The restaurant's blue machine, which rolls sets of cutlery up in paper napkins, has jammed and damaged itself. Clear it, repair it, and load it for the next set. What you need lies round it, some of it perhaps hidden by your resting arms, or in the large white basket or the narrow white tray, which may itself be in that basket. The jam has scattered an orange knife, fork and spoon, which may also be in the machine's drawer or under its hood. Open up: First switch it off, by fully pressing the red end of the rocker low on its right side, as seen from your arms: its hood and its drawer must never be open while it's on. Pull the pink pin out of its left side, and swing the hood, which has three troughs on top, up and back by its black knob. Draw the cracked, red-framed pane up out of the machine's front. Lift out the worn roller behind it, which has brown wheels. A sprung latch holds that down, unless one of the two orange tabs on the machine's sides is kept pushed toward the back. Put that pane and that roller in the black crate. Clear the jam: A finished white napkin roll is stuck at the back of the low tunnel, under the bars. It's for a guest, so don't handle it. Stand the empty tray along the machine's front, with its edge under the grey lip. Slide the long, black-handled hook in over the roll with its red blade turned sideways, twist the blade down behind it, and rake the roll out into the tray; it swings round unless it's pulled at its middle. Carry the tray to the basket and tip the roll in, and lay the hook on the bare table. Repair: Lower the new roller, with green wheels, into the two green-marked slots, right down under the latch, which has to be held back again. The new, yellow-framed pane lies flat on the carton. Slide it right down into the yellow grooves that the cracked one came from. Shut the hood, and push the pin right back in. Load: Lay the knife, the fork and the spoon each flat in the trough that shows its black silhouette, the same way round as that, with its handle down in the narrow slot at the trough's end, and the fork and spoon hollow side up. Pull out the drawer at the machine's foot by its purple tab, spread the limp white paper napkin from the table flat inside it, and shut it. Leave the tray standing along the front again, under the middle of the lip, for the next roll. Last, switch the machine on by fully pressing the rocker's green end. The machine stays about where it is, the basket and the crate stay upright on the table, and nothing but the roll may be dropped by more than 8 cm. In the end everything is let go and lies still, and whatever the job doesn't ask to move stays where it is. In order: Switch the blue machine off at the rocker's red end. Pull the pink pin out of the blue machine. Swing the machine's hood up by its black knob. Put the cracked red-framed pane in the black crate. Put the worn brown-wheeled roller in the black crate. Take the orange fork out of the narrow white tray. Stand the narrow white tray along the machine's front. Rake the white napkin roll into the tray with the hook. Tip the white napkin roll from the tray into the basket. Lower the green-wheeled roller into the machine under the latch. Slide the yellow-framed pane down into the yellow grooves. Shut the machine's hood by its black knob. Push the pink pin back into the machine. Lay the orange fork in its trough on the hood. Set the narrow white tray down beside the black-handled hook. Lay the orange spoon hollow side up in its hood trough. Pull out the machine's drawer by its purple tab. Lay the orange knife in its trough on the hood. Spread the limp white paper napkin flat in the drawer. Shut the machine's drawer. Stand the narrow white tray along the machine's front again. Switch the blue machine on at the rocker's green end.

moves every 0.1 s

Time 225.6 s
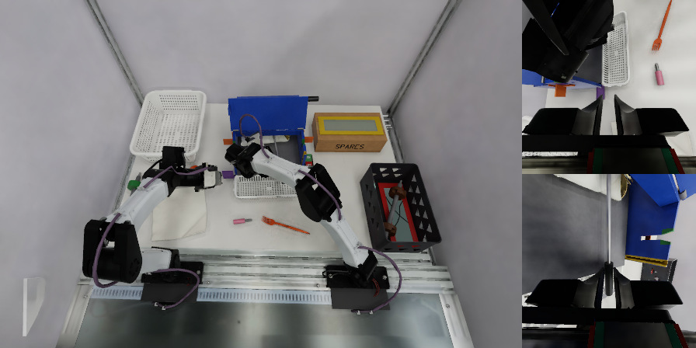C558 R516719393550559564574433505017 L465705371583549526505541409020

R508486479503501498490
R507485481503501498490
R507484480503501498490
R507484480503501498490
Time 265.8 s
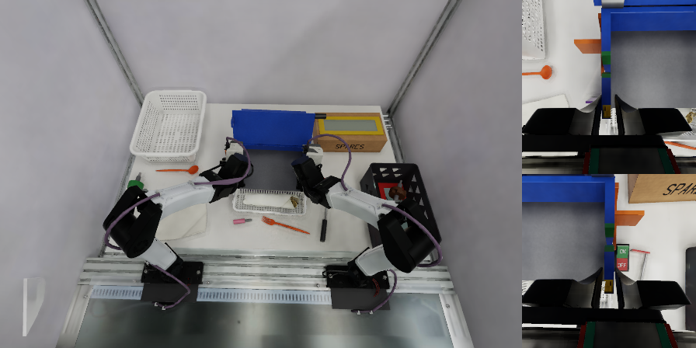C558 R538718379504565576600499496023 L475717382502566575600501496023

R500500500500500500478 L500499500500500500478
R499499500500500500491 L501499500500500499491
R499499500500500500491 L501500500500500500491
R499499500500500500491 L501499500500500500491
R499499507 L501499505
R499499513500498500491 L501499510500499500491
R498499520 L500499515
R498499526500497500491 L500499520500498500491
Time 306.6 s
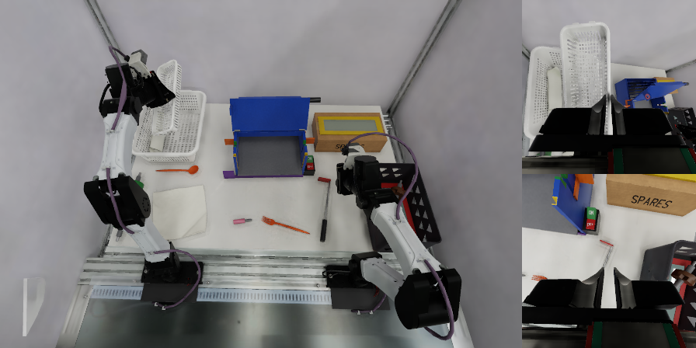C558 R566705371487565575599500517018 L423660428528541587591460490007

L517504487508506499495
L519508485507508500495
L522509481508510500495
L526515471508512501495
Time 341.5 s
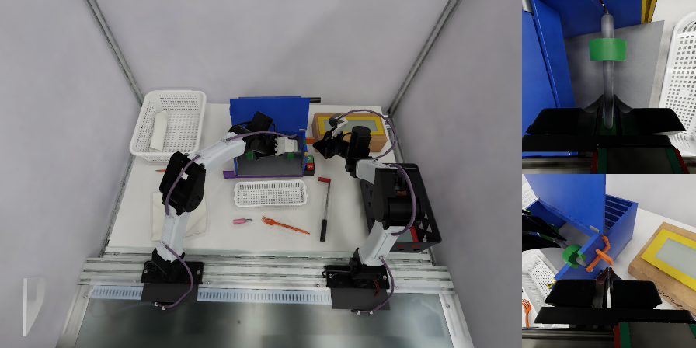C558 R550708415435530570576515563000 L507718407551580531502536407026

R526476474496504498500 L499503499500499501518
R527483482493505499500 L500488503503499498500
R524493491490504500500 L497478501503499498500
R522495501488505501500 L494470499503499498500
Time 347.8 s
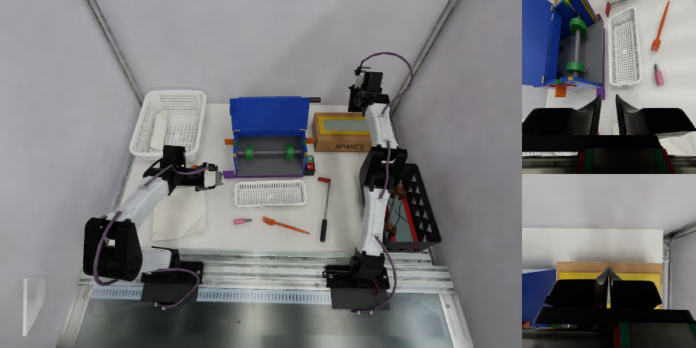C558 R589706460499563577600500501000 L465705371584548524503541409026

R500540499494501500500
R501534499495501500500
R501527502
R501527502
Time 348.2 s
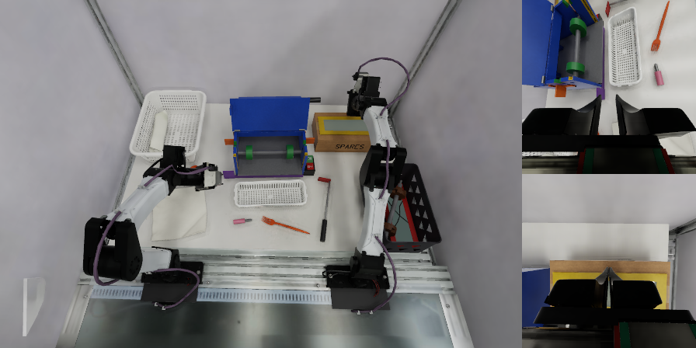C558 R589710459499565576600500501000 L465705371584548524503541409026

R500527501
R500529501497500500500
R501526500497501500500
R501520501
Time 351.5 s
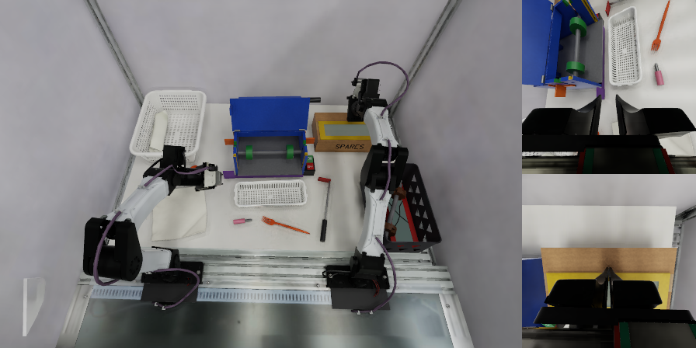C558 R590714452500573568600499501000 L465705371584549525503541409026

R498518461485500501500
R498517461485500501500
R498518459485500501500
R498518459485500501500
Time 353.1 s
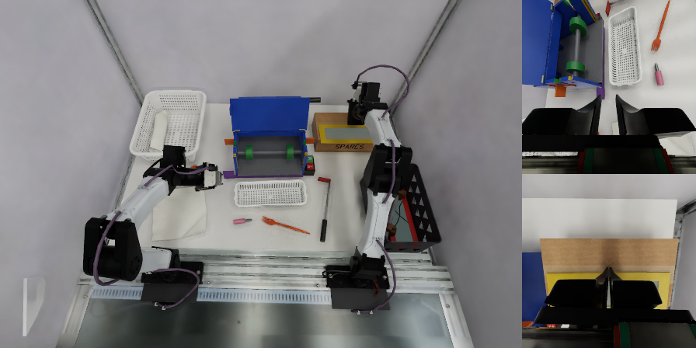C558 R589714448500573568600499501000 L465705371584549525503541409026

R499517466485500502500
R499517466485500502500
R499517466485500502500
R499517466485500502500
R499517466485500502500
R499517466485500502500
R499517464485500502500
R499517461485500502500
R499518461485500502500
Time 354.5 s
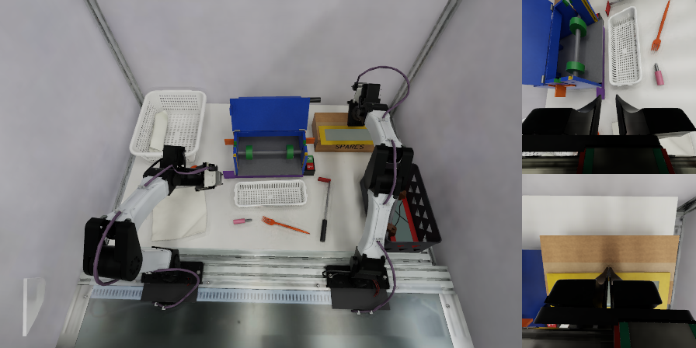C558 R589714446500573568600499501000 L465705371584549525503541409026

R499517467485500502500
R499517467485500502500
R500517470486499502500
R500516473487499502500
R500515477488499502500
R500514482489499502500
R500513487490499502500
R501512492492499502500
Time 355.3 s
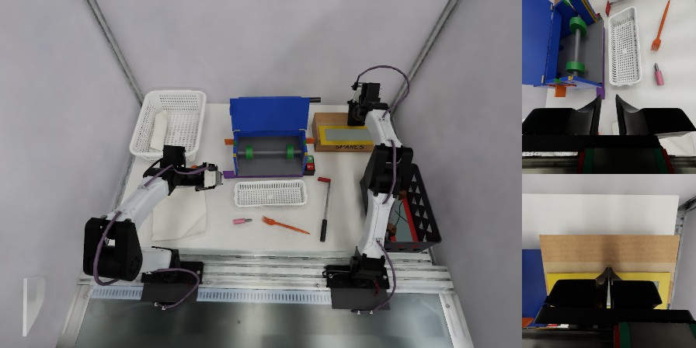C558 R589714446500575567600499501000 L465705371584549525503541409026

R501511495493499502500
R501511499495499501500
R501509503497499501500
R501509505
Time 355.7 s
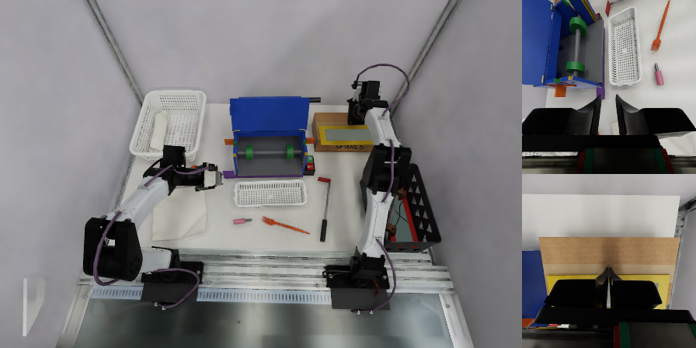C558 R589714447500575566600499501000 L465705371584549525503541409026

R501508506499498501500
R501507506
R501507503499498502500
R501507504
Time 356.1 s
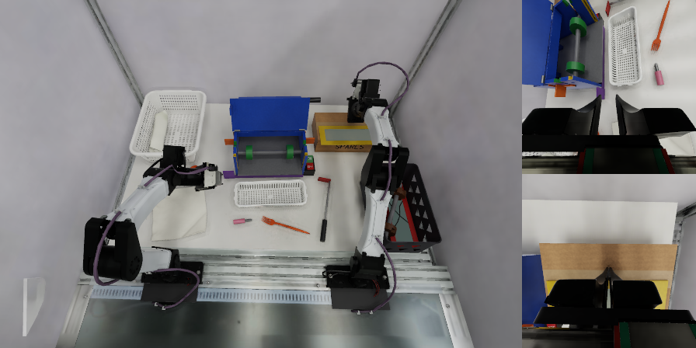C558 R590714450500574567600499501000 L465705371584549525503541409026

R501506504499499502500
R501505506500499502500
R500505504
R500505501
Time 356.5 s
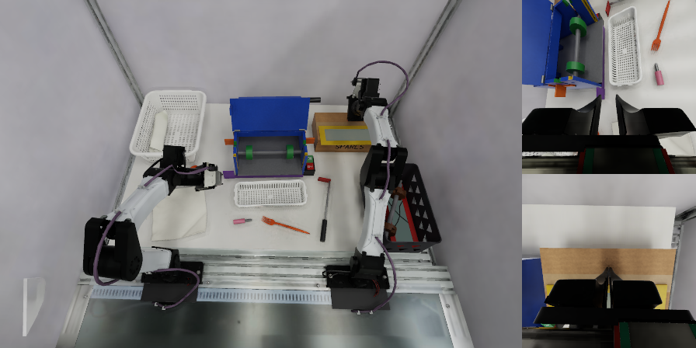C558 R590714453500573568600498501000 L465705371584549525503541409026

R500506499
R500506497
R500506497
R500506497
R500506497
R500506497
R500506497
R500506497
R500506497
R500505497
R500506497
R500506497
R500499497500499502500
R500493497502499502500
R500486497505499502500
R500480497507499502500
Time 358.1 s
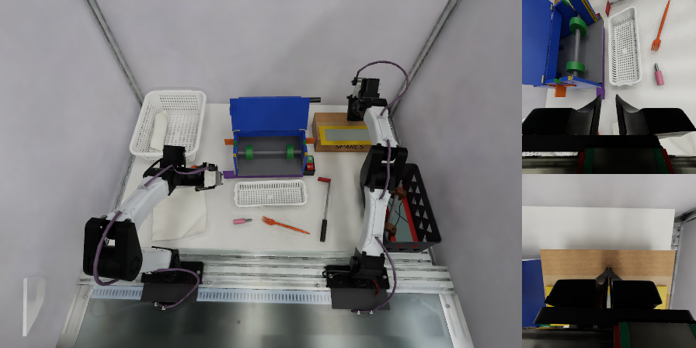C558 R590714453500572569600499501000 L465705371584549525503541409026

R500467491510499502500
R500454486512499502500
R499448478516504504500
R498442475520510507500
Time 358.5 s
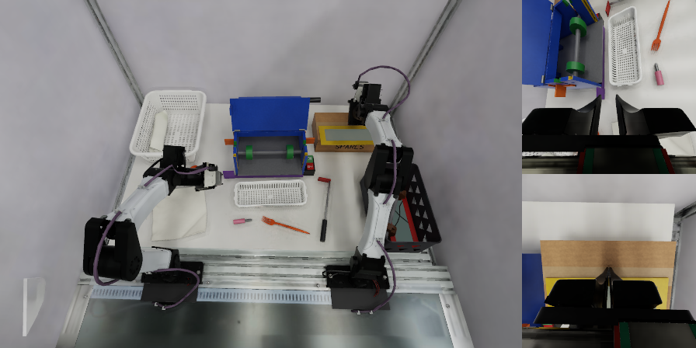C558 R590714447500570571600500501000 L465705371584549525503541409026

R498441480524516510500
R499442488527520511500
R499445493528522512500
R499447496530524512500
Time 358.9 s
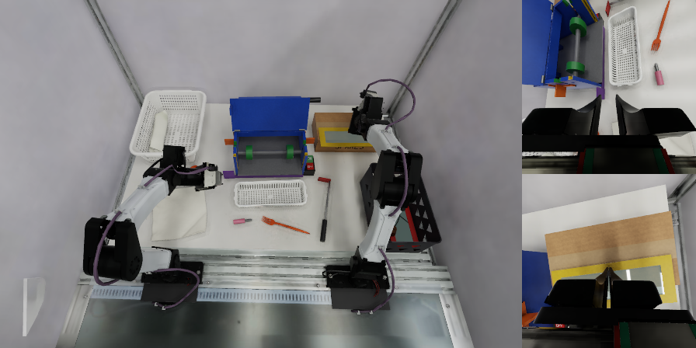C558 R590713437507563577598509484000 L465705371584549525503541409026

R498444496531525512500
R495444494530525513500
R495444493530524513500
R497444492531525513500
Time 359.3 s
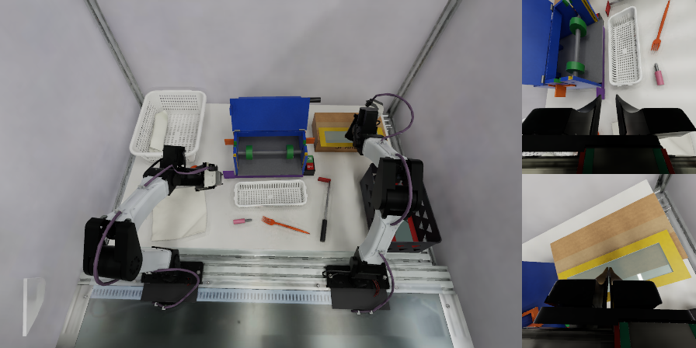C558 R589712432519554582591520465000 L465705371584549525503541409026

R498444492531525513500
R499444491531526513500
R499444490531526513500
R500445489531526513500
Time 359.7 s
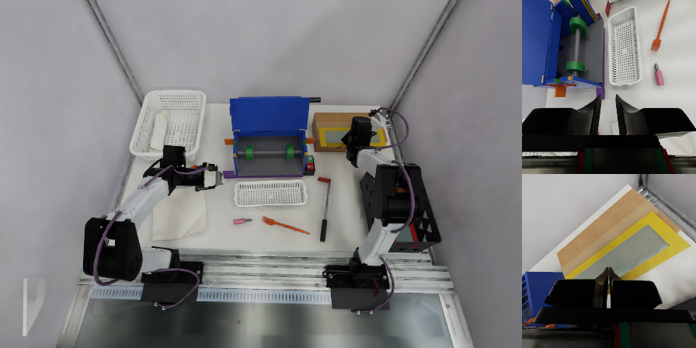C558 R588711426533545583580534449000 L465705371584549525503541409026

R501446487531526514500
R501448486531526514500
R501449484531526514500
R501451483531526514500
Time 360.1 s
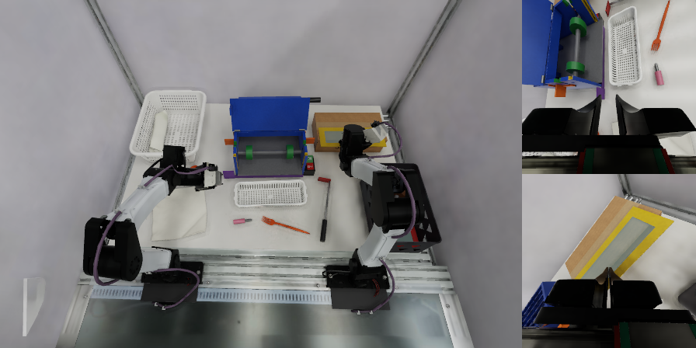C558 R586709421548537580564548440000 L465705371584549525503541409026

R502453481530527514500
R503454480530527514500
R503456479529527515500
R504459477529527515500
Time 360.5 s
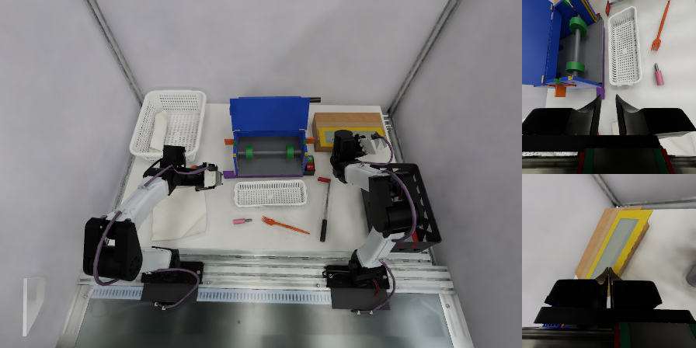C558 R585706416561530573544564437000 L465705371584549525503541409026

R504464476529527515514
R505471473527527514506
R506484475527525513509
R508494478528523512500
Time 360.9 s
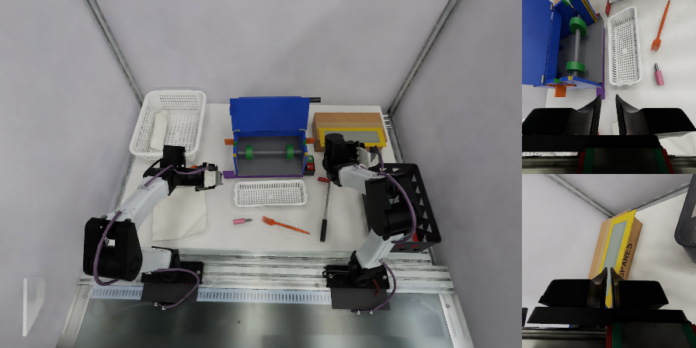C558 R585704411573524564523579444007 L465705371584549525503541409026

R510506483528520511514
R510512490527517509511
R507506495524513507507
R505497497524511506508
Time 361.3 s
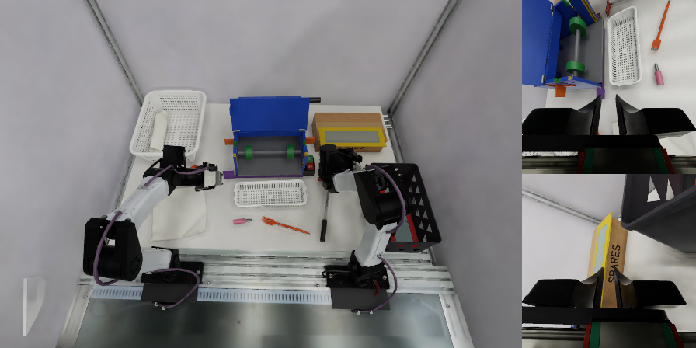C558 R587714407580521557512586451020 L465705371584549525503541409026

R503489499524509506507
R502490499522508505505
R502493497519507504508
R502492497516506503508
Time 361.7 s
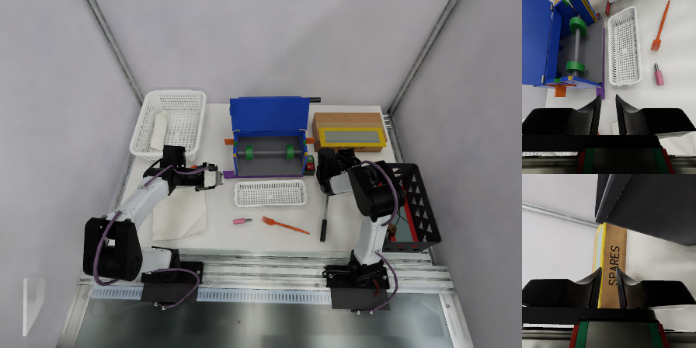C558 R588718408583517554506593463031 L465705371584549525503541409026

R501490497515506503506
R501489498515505503500
R501491498514505503500
R501491498513505503500
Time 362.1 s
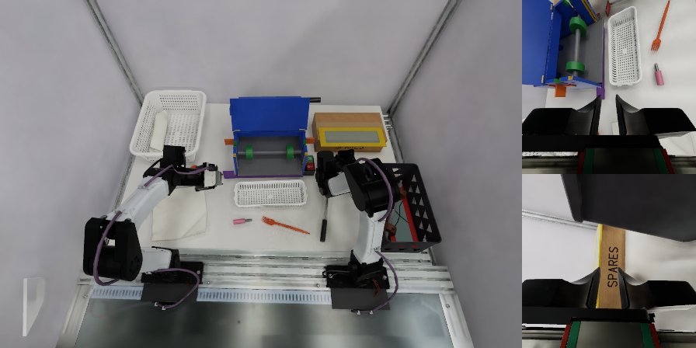C558 R589720408584514552503595469034 L465705371584549525503541409026

R500489497511504502500
R500485497510503502500
R499483497509503501500
R499484497508502501500
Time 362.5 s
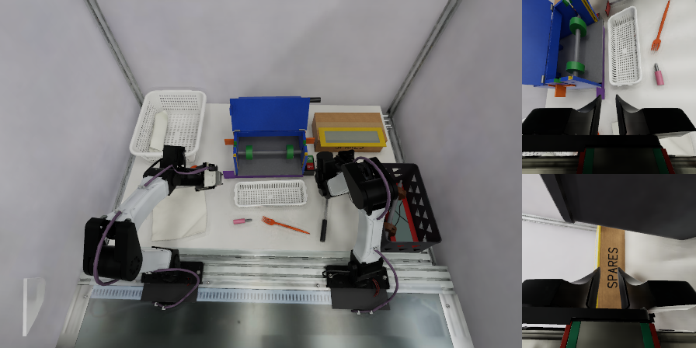C558 R589720408585513552502596472034 L465705371584549525503541409026

R499485497507502501500
R499486497506502501500
R499488497505502501500
R499488498505501501500
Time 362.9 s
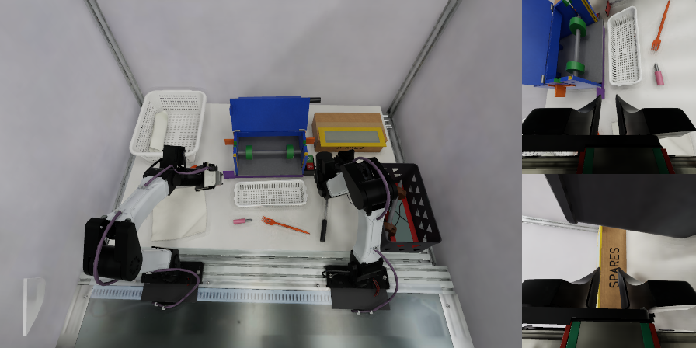C558 R589719407585512551501597475034 L465705371584549525503541409026

R500489499504501501500
R501490500503500501500
R500492501
R500496501
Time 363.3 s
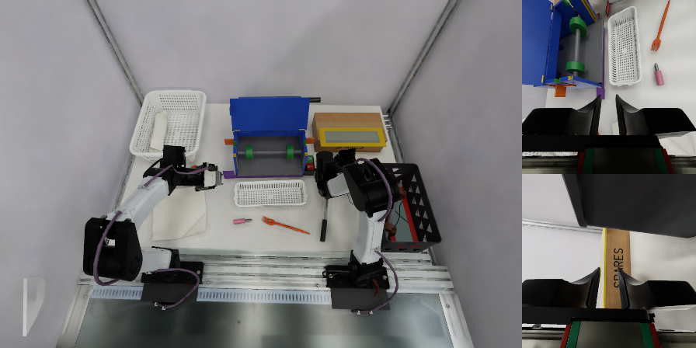C558 R589716407585511551500598478034 L465705371584549525503541409026

hold
R500502501
R500502501
R500502501
R500502501
R500502501
R500502501
R500502501
R500502501
R499502501
R499502501
R499502501
R499502501
R499502503502500500500
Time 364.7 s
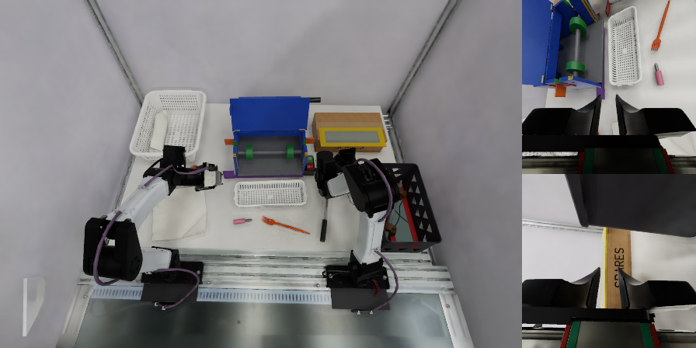C558 R589716407585511551500598479034 L465705371584549525503541409026

R498501505505500500500
R497501509511501500500
R496502512514501499500
R496500514515502499500
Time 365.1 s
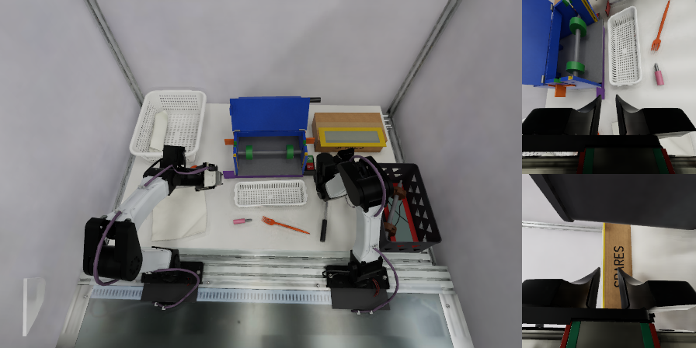C558 R588719409585508552500599486034 L465705371584549525503541409026

R496493515516502499500
R497485516514503500500
R498484515510503500500
R499488511506503500500
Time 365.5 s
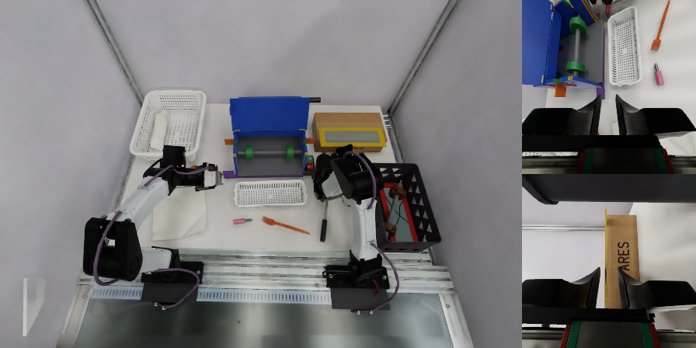C558 R587717413585502553499600498034 L465705371584549525503541409026

R500494510502502499500
R501500509
R501502510
R501502510
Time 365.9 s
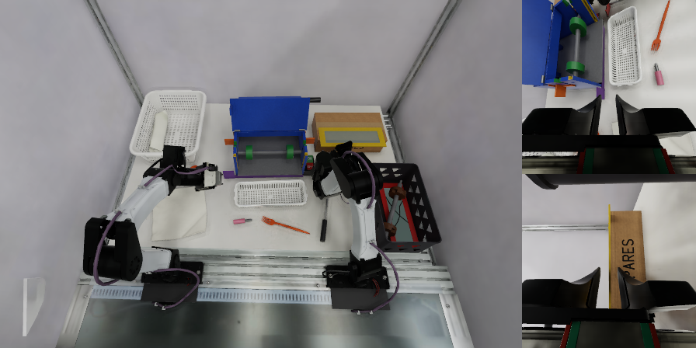C558 R586716416585501552499600500034 L465705371584549525503541409026

R501502508
R501504505
R502505504497502499500
R502505503497502499500
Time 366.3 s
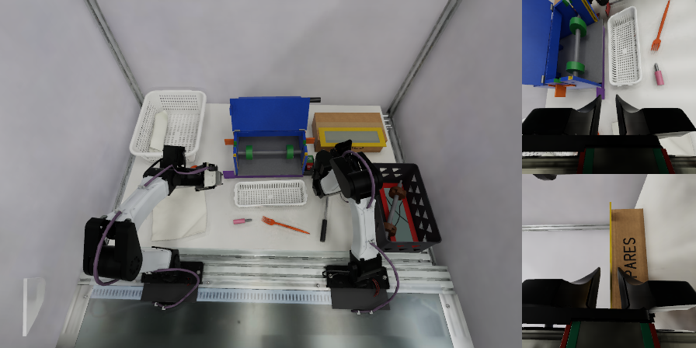C558 R586715416585500552499600501034 L465705371584549525503541409026

R502505503497502499500
R502504503
R502504502
R502504501
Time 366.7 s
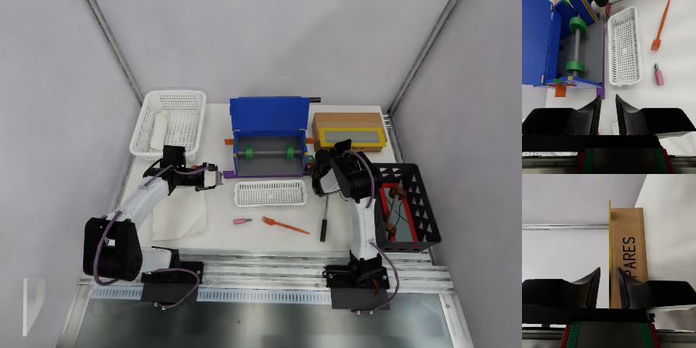C558 R586716417585501552499600500034 L465705371584549525503541409026

R502503499
R502501499
hold
hold
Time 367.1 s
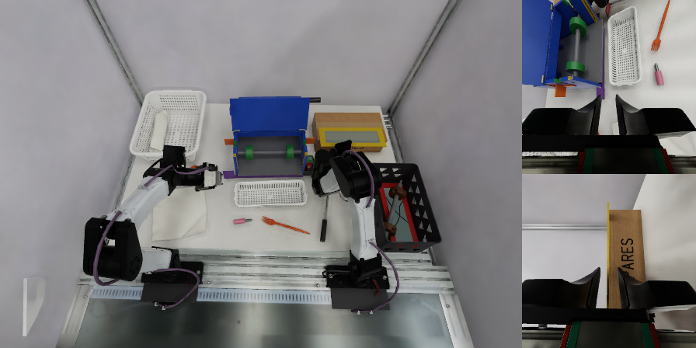C558 R586717417586501551500600498034 L465705371584549525503541409026

hold
hold
hold
R500499501501499500467
R500499501501499500467
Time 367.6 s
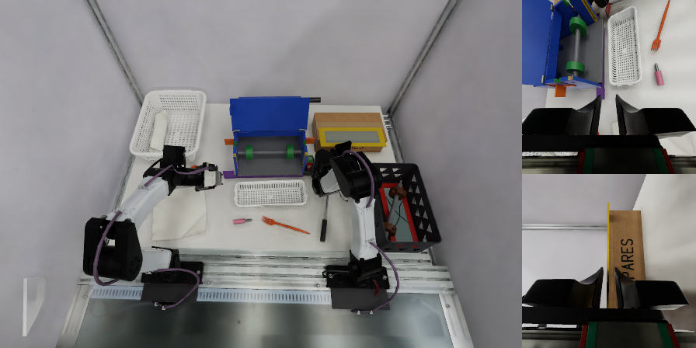C558 R586716417586501551500600499013 L465705371584549525503541409026

R500499501501499500479
hold
hold
hold
R500490497
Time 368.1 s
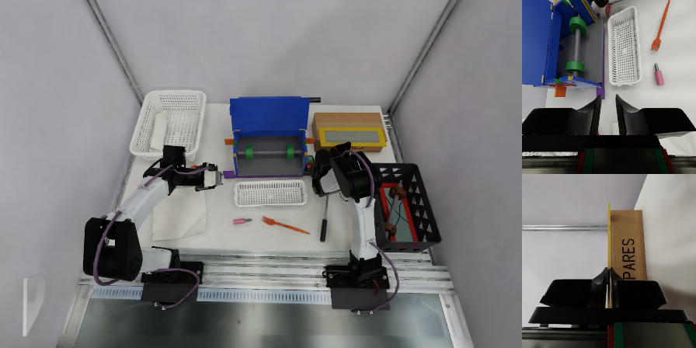C558 R586716417586501551500600499004 L465705371584549525503541409026

R500478494
R499465490498499499497
R498452486497498498497
R494439480496495497497
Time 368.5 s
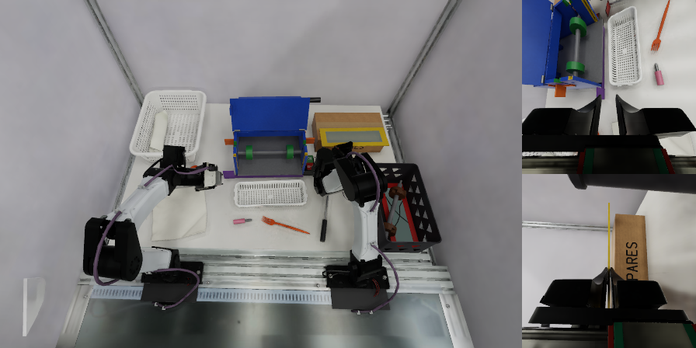C558 R587711415586502551503600492004 L465705371584549525503541409026

R490432476495492496497
R485428470491488494497
R481427467487486492497
R475433467485483489497
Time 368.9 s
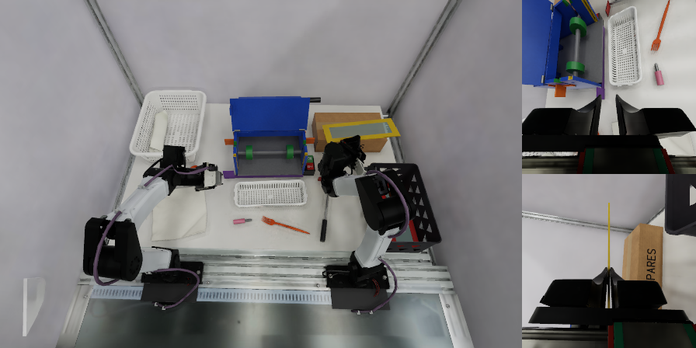C558 R586689406582501557510598484004 L465705371584549525503541409026

R473441467483481487497
R473455470483479484497
R472465473482478483497
R471470477485477482497
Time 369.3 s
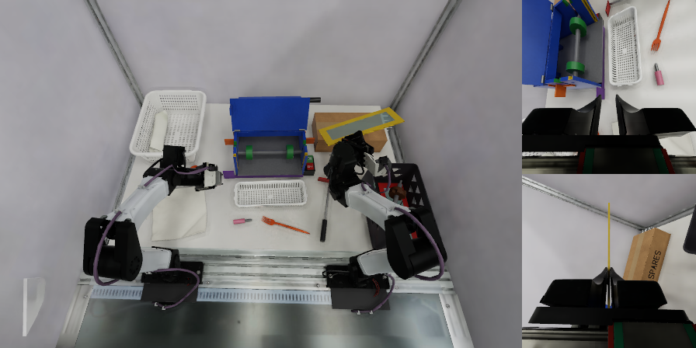C558 R580672397571500570527593473004 L465705371584549525503541409026

R469472479487477482497
R468474481490476482497
R468475481492475482497
R468476483494474482497
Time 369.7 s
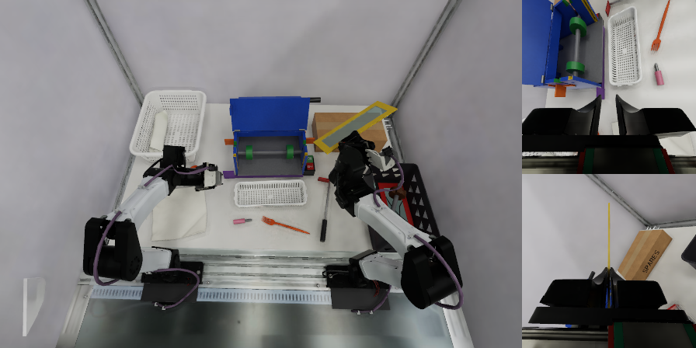C558 R573665391555498583548582470004 L465705371584549525503541409026

R468476483495474482497
R466477484496473483497
R465477484497473484497
R464475484498472484497
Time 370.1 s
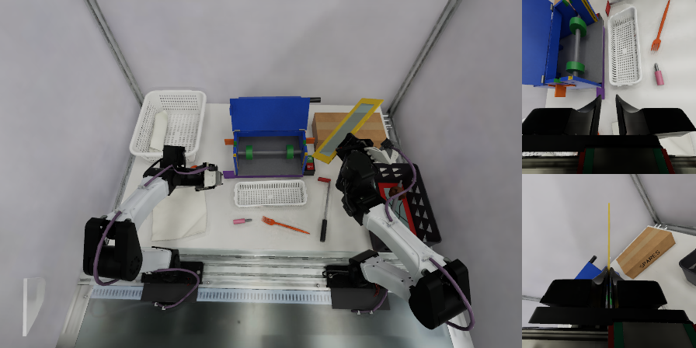C558 R567662387535499594569568475004 L465705371584549525503541409026

R464470484500472485497
R463464484501472486497
R463457483503472487497
R464453482504472488497
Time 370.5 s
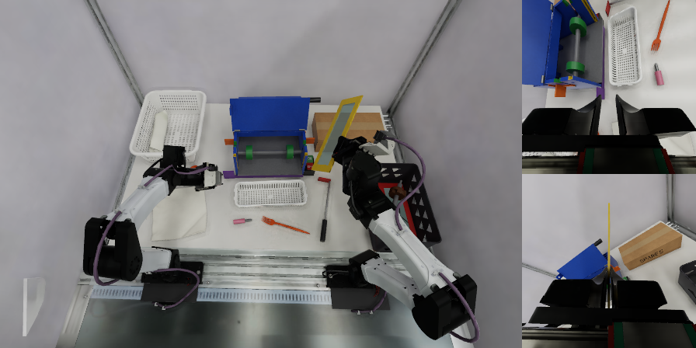C558 R559660384512503599584553488004 L465705371584549525503541409026

R465454480504471488497
R466456479503472488497
R466457479503472488497
R468457478503473488497
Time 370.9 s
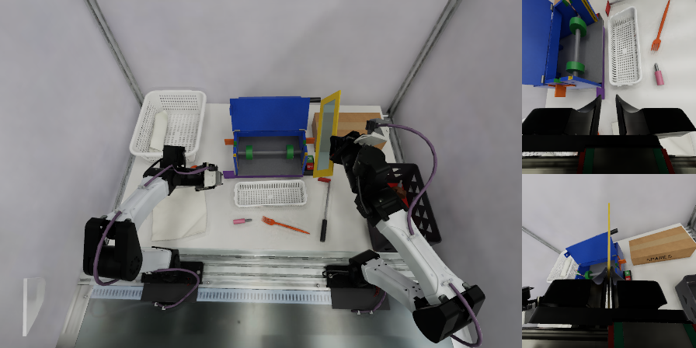C558 R551654379488509599592540508004 L465705371584549525503541409026

R469458478503473488497
R470459479503473488497
R470462480502473488497
R470464480502473487497
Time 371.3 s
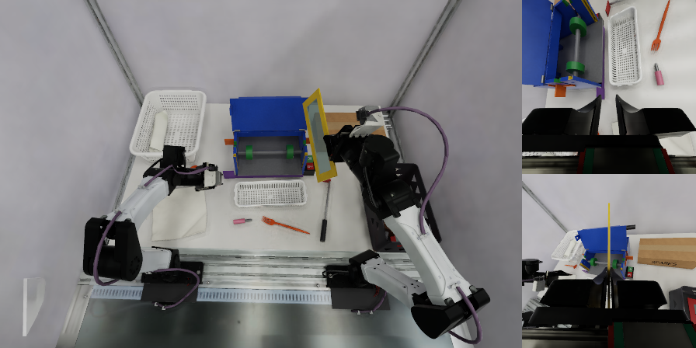C558 R543648375466517593592527529004 L465705371584549525503541409026

R470465479502473487497
R473467481503475489497
R476470482503478491497
R479473484504481494497
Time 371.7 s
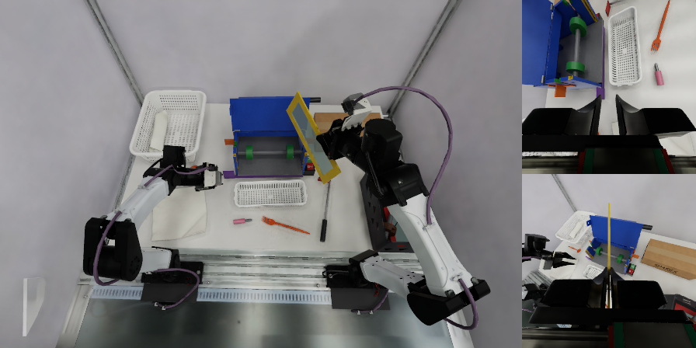C558 R537644372451527583587516547004 L465705371584549525503541409026

R483475487505485496497
R484475489506486498497
R485474490506487499497
R484472491506487499497
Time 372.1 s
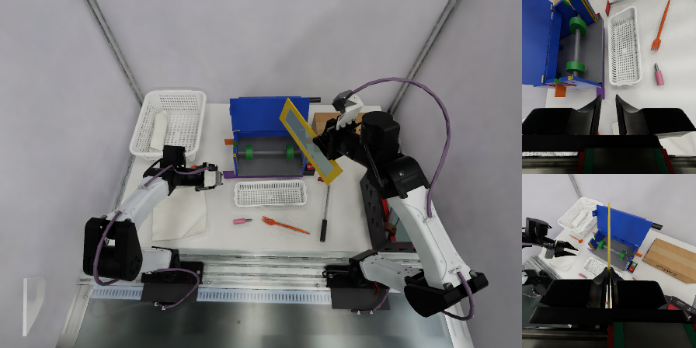C558 R534644370444534576582511556004 L465705371584549525503541409026

R483471492507487500497
R484471492507487500497
R487473492507490502497
R490474492507492503497
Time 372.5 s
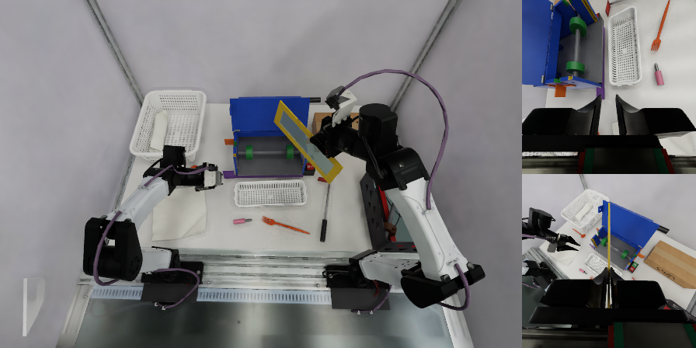C558 R532643370440538570578508562004 L465705371584549525503541409026

R492474493508495505497
R492473494508496505497
R492472495509496506497
R493471496509497506497
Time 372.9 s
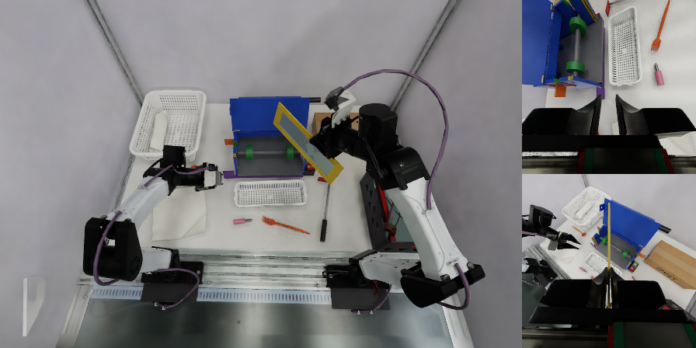C558 R532643369439539569577508564004 L465705371584549525503541409026

R493473496508497506497
R494476497508498505497
R496482498506499505497
R499489499504500503497
